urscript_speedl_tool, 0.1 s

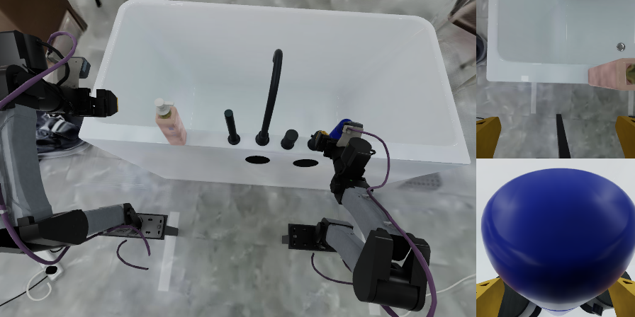R 345 730 338, 18 47 86, 98 0 -20, 83. L -363 532 332, 4 89 45, 100 -2 -3, 93. Camera 837, 1 94 33, 100 -1 0

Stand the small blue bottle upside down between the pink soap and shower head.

speedl(in_tool([0.001, -0.002, 0.011, 0.00, 0.00, 0.00]), a=5) # right
rq_move(31) # right
speedl(in_tool([0.000, 0.000, 0.000, 0.00, 0.00, 0.00]), a=5) # left
rq_move(0) # left
